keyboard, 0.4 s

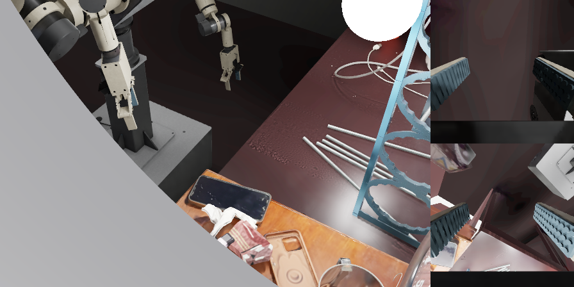R -195 765 878, 14 99 1, -8 0 100, 76. L 81 1320 1731, 13 99 -6, -54 2 -84, 76. Base. Camera 916, 0 70 72, 100 0 0

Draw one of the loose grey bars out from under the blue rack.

B 17 8 0.2
